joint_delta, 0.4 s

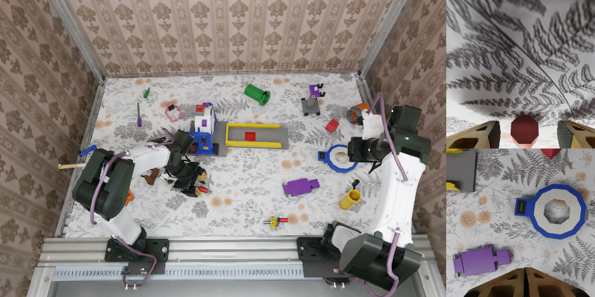R joints -24 63 68 -70 -17 -19, 238 -357 219, 48 9 -87, 0 -99 -10, 0. L joints -25 96 49 -38 29 -98, 210 110 16, -17 -47 -87, 94 -33 -1, 40. Camera -158 1 948, 49 3 -87, 0 -100 -3

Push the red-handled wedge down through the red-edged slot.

L495502502501496505501
